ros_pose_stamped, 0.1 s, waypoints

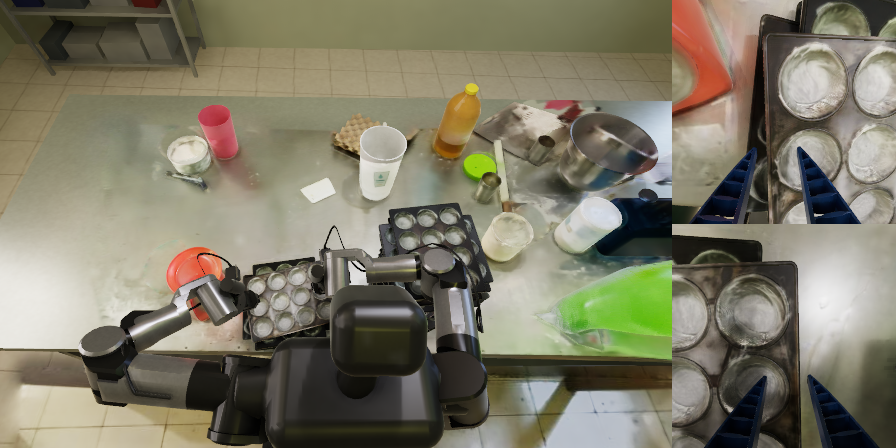R 357 41 75, 24 7 -97, 26 -97 -1, 39. L 293 307 81, 27 -9 -96, 25 -95 16, 37. Camera -96 49 1243, 52 -2 -85, -1 -100 2
right_pose: {position: {x: 0.3573, y: 0.0408, z: 0.0745}, orientation: {x: -0.984, y: -0.127, z: -0.123, w: 0.020}}
right_gripper: {position: 0.0395}
left_pose: {position: {x: 0.2928, y: 0.3066, z: 0.0806}, orientation: {x: 0.980, y: 0.137, z: 0.130, w: 0.063}}
left_gripper: {position: 0.0367}

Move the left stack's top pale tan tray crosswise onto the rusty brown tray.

right_pose: {position: {x: 0.3573, y: 0.0408, z: 0.0685}, orientation: {x: -0.985, y: -0.122, z: -0.119, w: 0.024}}
right_gripper: {position: 0.0389}
left_pose: {position: {x: 0.2923, y: 0.3054, z: 0.0748}, orientation: {x: 0.980, y: 0.138, z: 0.127, w: 0.063}}
